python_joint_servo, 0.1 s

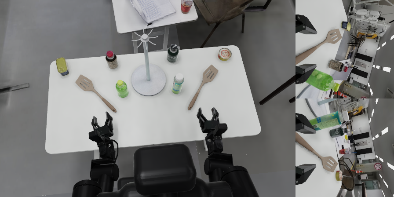R joints 28 -1 -9 -100 -14 -10 11, 404 -294 106, 99 0 -13, -2 -99 -16, 67. L joints 24 7 -6 -97 20 -14 13, 422 264 97, 97 16 -15, 20 -95 26, 66. Camera 57 33 1269, 35 -2 -94, -9 -100 -1
right.servo_j([0.489, -0.012, -0.153, -1.746, -0.239, -0.178, 0.190])
right.gripper.move(0.067)
left.servo_j([0.427, 0.114, -0.103, -1.702, 0.357, -0.249, 0.230])
left.gripper.move(0.066)

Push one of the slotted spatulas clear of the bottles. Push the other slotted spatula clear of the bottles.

right.servo_j([0.502, -0.004, -0.123, -1.874, -0.298, 0.005, 0.053])
right.gripper.move(0.025)
left.servo_j([0.421, 0.126, -0.131, -1.796, 0.448, -0.132, 0.362])
left.gripper.move(0.024)
